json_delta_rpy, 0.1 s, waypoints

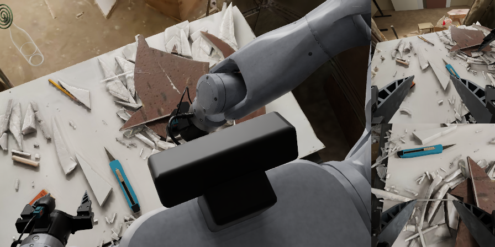R 265 -24 45, 2 41 -91, 100 -5 0, 73. L 216 242 122, 68 -21 -70, -29 -96 1, 77. Camera 6 55 905, 33 -13 -93, -36 -93 0

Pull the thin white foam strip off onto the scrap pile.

{"right": {"position": {"x": -1.6, "y": -7.1, "z": -11.9}, "rotation": {"roll": -0.3, "pitch": 0.3, "yaw": -0.3}, "grip": 0.89}, "left": {"position": {"x": 1.6, "y": 0.0, "z": 0.2}, "rotation": {"roll": 0.0, "pitch": -0.5, "yaw": 0.0}, "grip": 1.00}}
